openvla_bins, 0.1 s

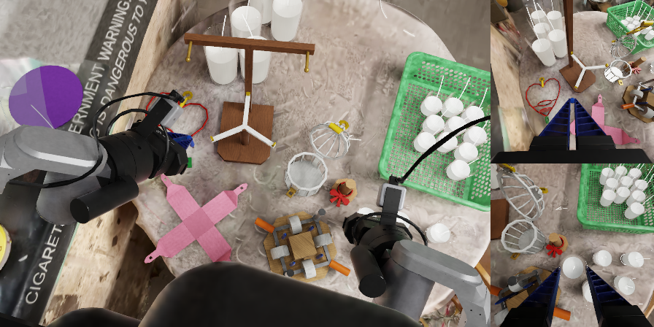R 260 113 820, 13 -27 95, 98 21 -7, 50. L -116 -49 779, 46 -28 84, 75 62 -21, 10. Camera 914, 0 -32 -95

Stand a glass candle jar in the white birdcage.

128 128 128 128 128 128 98 128 128 128 128 128 128 0
